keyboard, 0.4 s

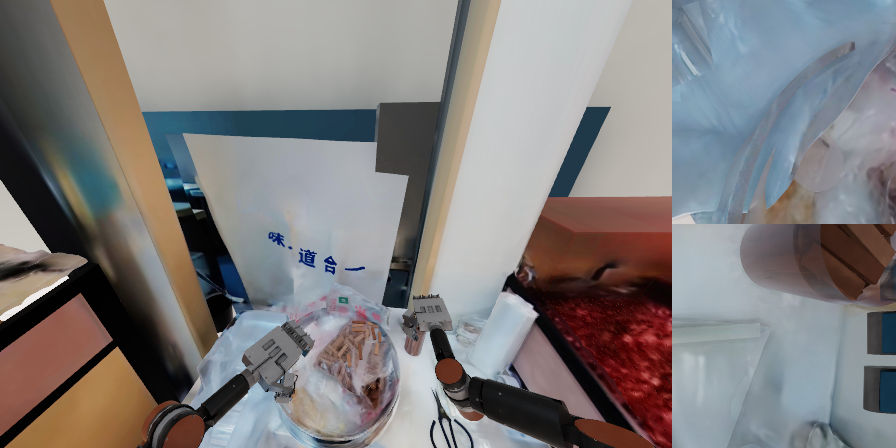R 308 719 566, 16 99 -5, -67 7 -74, 51, tips -99 -57 141, -113 -132 143, -80 -138 137, -52 -151 132. L -149 678 381, -30 95 12, 11 -9 99, 99, tips -103 48 144, -132 167 143, -101 180 142, -72 195 139. Base. Camera 846, 0 44 90, 100 1 0

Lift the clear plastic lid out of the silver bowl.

R> f1 s3 z17 thumb -1 1 0 index -3 -4 1 middle -9 -14 4 ring -9 -15 5 L> d7 f10 w14 i1 q2 j1
